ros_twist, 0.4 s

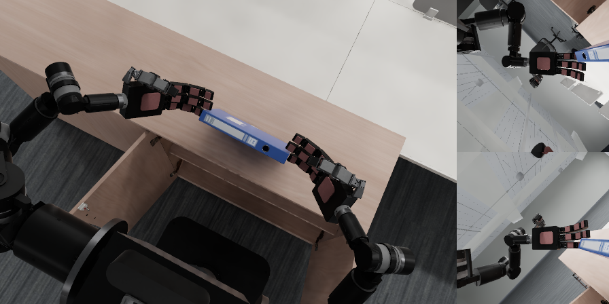R 486 -135 1236, 78 52 35, -13 68 -72, 117, tips -37 84 168, 67 210 226, 65 238 202, 79 248 161. L 487 264 1233, 77 -50 40, 6 68 73, 122, tips -34 -90 165, 69 -223 214, 65 -250 188, 76 -257 145. Camera 122 -82 2343, 25 13 -96, 46 -89 0

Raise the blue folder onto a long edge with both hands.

right_twist: {linear: {x: 0.044, y: 0.000, z: 0.011}, angular: {x: 0.00, y: 0.11, z: 0.00}}
right_gripper: {position: 0.117}
right_thumb: {thumb_x: 0.000, thumb_y: 0.000, thumb_z: 0.000}
right_index: {index_x: 0.000, index_y: 0.000, index_z: 0.000}
right_middle: {middle_x: 0.000, middle_y: 0.000, middle_z: 0.000}
right_ring: {ring_x: 0.000, ring_y: 0.000, ring_z: 0.000}
left_twist: {linear: {x: 0.046, y: 0.000, z: 0.013}, angular: {x: -0.01, y: 0.12, z: 0.01}}
left_gripper: {position: 0.122}
left_thumb: {thumb_x: 0.000, thumb_y: 0.000, thumb_z: 0.000}
left_index: {index_x: 0.000, index_y: 0.000, index_z: 0.000}
left_middle: {middle_x: 0.000, middle_y: 0.000, middle_z: 0.000}
left_ring: {ring_x: 0.002, ring_y: 0.001, ring_z: -0.001}
